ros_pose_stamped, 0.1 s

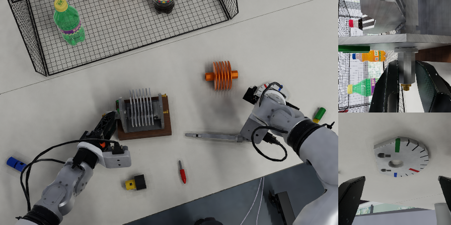R 362 -267 45, 38 -33 -86, 66 75 0, 81. L 375 101 62, 79 -55 -27, -29 5 -96, 18. Camera 87 22 917, 31 -5 -95, -17 -99 0
right_pose: {position: {x: 0.3621, y: -0.2672, z: 0.0453}, orientation: {x: 0.338, y: 0.904, z: -0.094, w: 0.245}}
right_gripper: {position: 0.0811}
left_pose: {position: {x: 0.3752, y: 0.1006, z: 0.0616}, orientation: {x: -0.411, y: 0.682, z: -0.553, w: 0.246}}
left_gripper: {position: 0.0178}

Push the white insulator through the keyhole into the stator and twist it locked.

right_pose: {position: {x: 0.3619, y: -0.2670, z: 0.0454}, orientation: {x: 0.338, y: 0.904, z: -0.094, w: 0.244}}
right_gripper: {position: 0.0817}
left_pose: {position: {x: 0.3742, y: 0.0966, z: 0.0614}, orientation: {x: -0.409, y: 0.683, z: -0.554, w: 0.244}}
left_gripper: {position: 0.0002}
